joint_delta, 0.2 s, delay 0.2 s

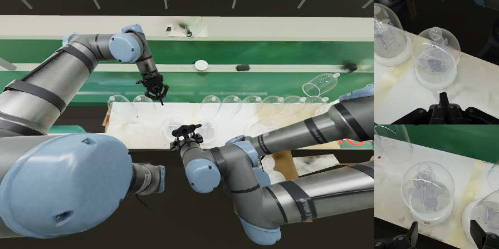R joints 16 -56 -138 -74 58 85, 197 13 200, 50 18 -85, 33 -94 0, 76. L joints -88 -97 -98 -105 79 161, 388 135 209, -48 -22 -85, -41 91 0, 0. Camera 71 -1 755, 33 0 -94, 0 -100 1

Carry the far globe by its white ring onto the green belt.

R506473499524500504499 L484487505505508518499
